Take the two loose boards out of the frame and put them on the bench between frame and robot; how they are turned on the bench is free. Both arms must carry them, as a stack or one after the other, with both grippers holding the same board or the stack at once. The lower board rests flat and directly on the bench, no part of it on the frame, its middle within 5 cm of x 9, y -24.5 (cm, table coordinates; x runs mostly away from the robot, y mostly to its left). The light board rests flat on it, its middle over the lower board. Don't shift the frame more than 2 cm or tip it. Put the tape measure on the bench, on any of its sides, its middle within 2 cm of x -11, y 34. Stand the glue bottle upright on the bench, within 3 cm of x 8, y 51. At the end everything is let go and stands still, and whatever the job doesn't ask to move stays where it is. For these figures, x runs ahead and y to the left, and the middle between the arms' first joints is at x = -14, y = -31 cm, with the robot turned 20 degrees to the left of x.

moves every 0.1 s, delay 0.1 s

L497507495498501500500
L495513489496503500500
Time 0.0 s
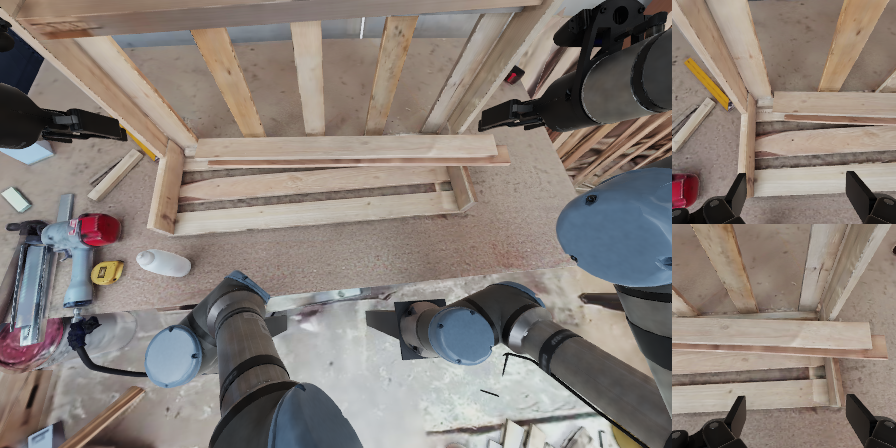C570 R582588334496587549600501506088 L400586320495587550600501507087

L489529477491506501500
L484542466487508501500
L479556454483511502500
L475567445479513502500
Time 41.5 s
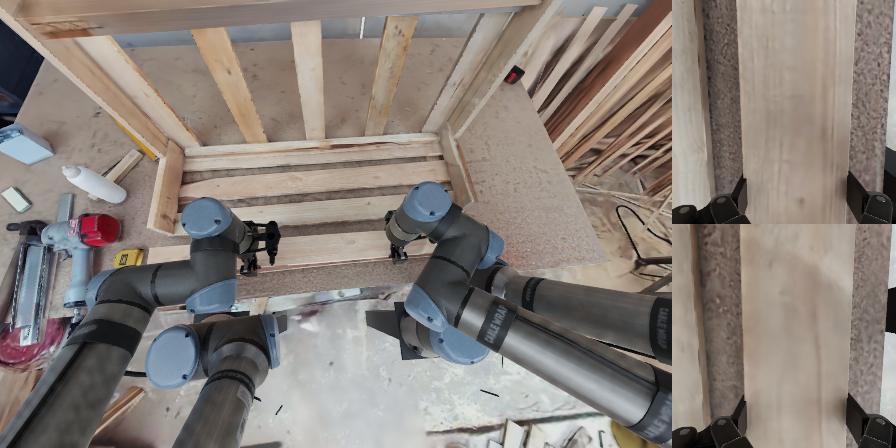C570 R547679297501600500510500401081 L447679287501600501510501400081

R499527498 L500528497
R499516499 L500517498
R499508500 L500509499
R499504500 L500505499
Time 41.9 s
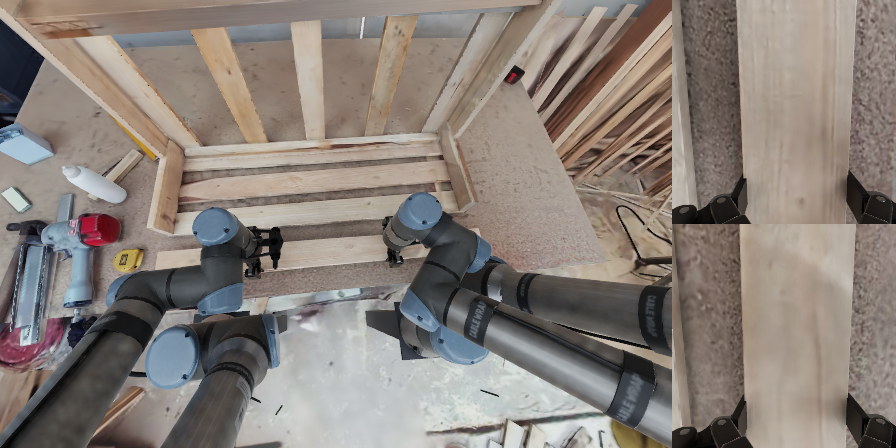C570 R547685297501600500510500401081 L447685287501600501510501400081

L499503499
hold
hold
hold
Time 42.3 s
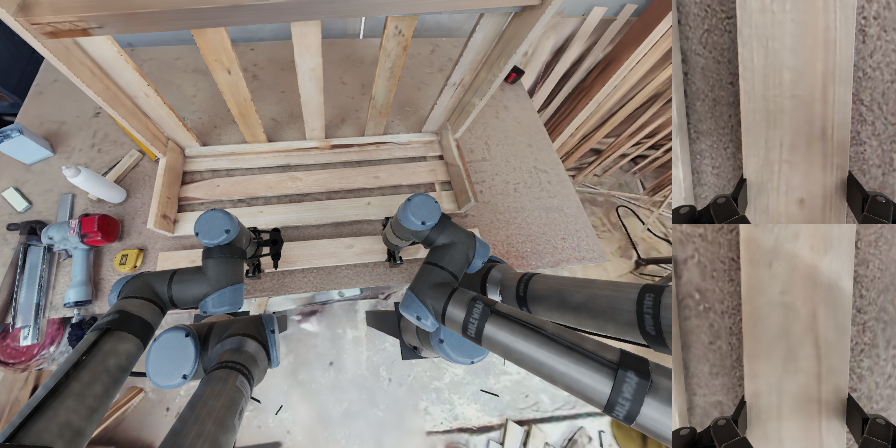C570 R547686297501600500510500401081 L447686286501600501510501400081

hold
hold
R500499500500500500514 L500499500499500500514
R500499500500500500507 L500499500499500500507
R500499500500500500507 L500499500499500500507
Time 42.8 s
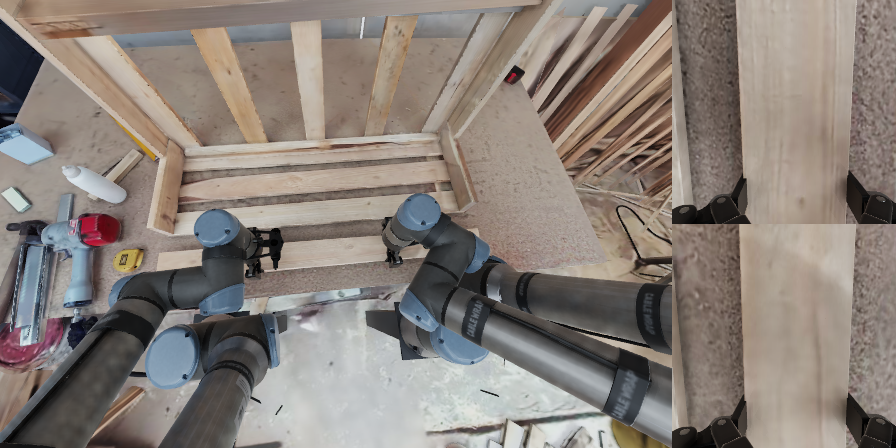C570 R547686297501600500510500401081 L447686286500600500510500400081

R500499500500500500507 L500498500500500500507
R500499500500500500507 L500498500500500500507
hold
hold
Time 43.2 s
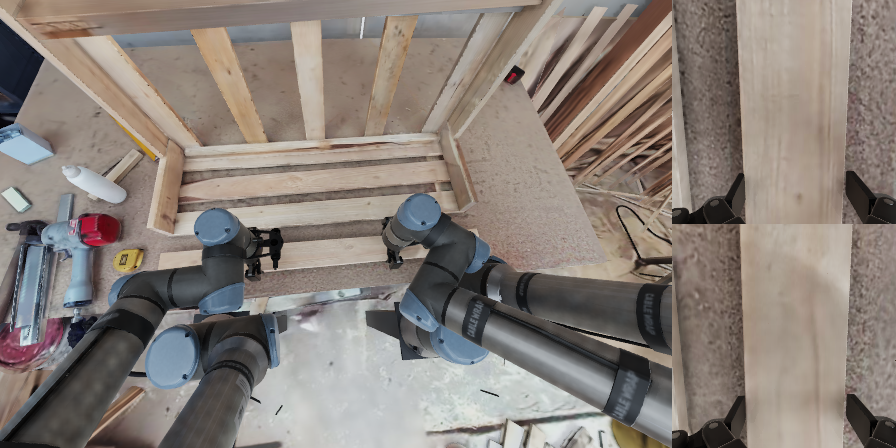C570 R547686297501600500510500401088 L447686286501600500510500400087

hold
R500491501 L500491501
R500483501 L500483501
R500466500 L500466500
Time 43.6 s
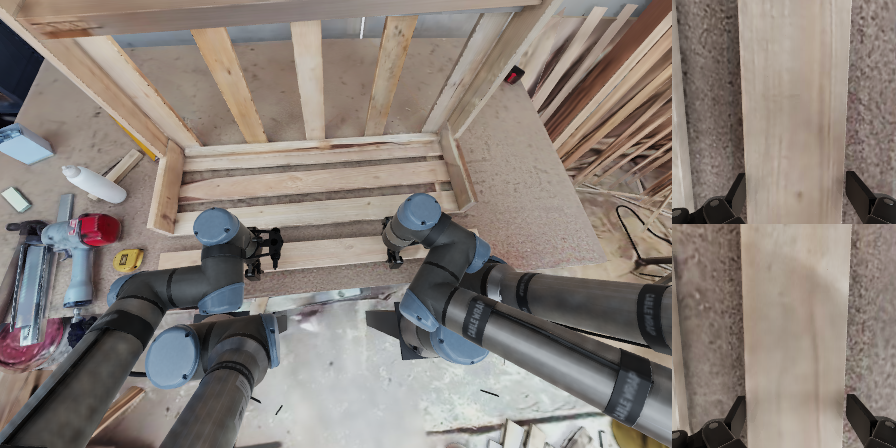C570 R547685297501600500510500401088 L447685286501600500510500400087

R500451500 L500452500
R500435500 L500436500
R501423500 L500424499
R501423499 L500423499
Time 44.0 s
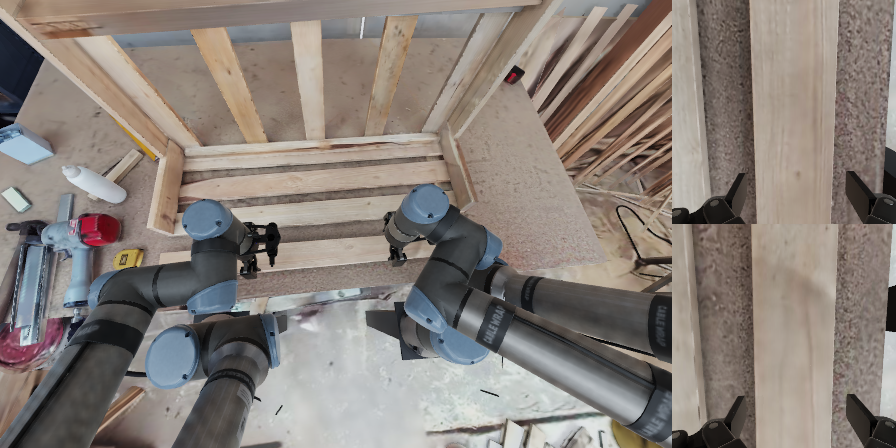C570 R546672297501600500510500401088 L447672287501600500510500400087

R502425499 L500426498
R502439499 L500439498
R501452499 L500452498
R501469499 L500469499
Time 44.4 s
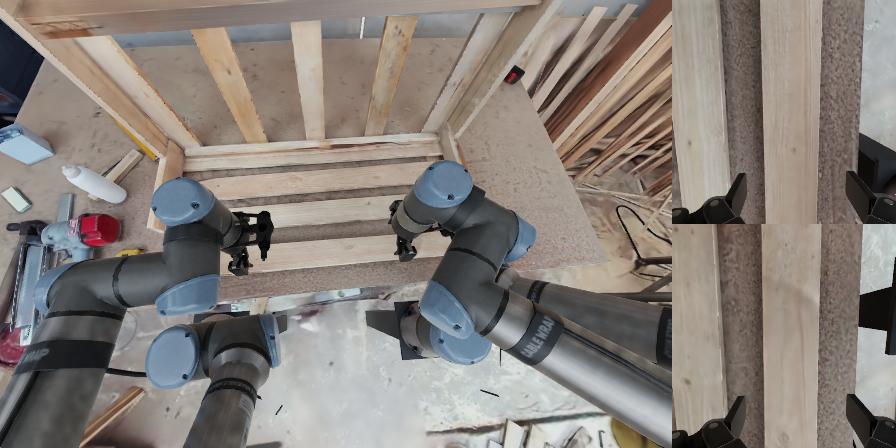C570 R546655297501600500510500401088 L447655287501600500510500400087

R501482500 L500482499
R500491500 L500491500
R500496500 L500496500
hold
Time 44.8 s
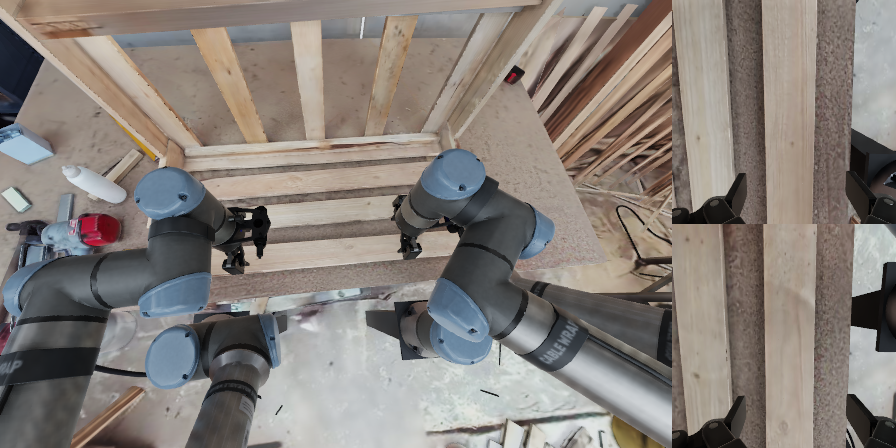C570 R547651297501600500510500401088 L447651286501600500510500400087

hold
hold
hold
hold
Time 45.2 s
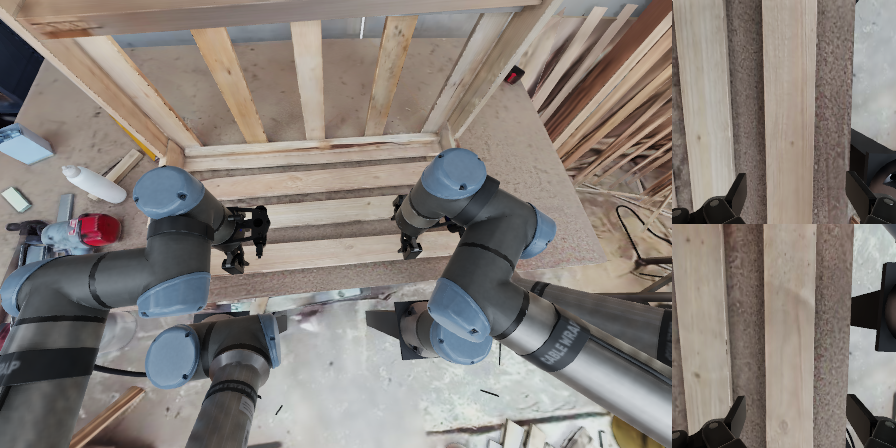C570 R547651297501600500510500401088 L447651286501600500510500400087

hold
hold
hold
hold
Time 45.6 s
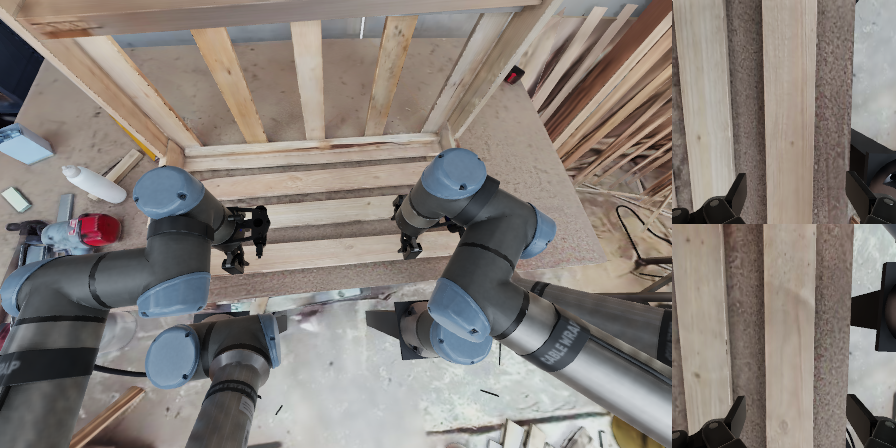C570 R547651297501600500510500401088 L447651286501600500510500400087

hold
hold
hold
hold
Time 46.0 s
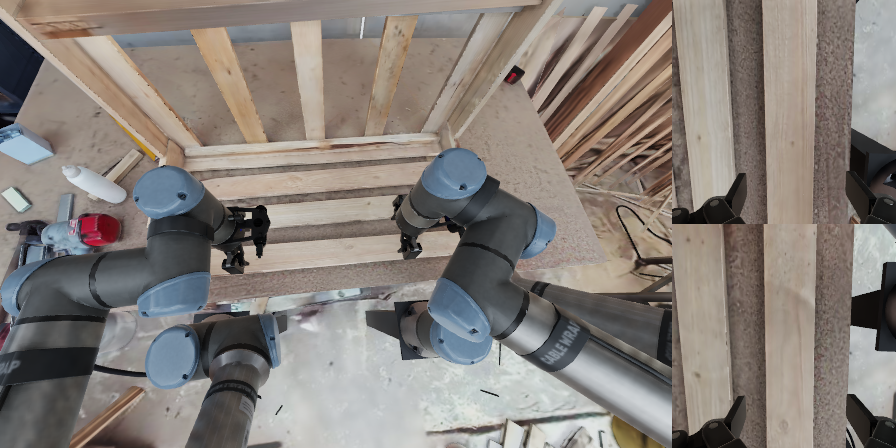C570 R546651297501600500510500401088 L447651286501600500510500400087

done
